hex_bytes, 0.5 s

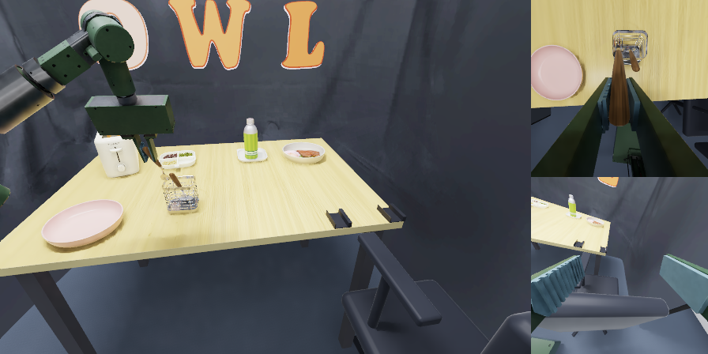R 475 183 196, 2 34 94, 94 -32 10, 86. L -289 250 577, -4 95 31, 99 1 11, 16. Base. Camera 486, 0 48 88, 100 0 0

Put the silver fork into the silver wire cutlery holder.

8008008008008008000009428008D87FE5DB7F5FFF800800800
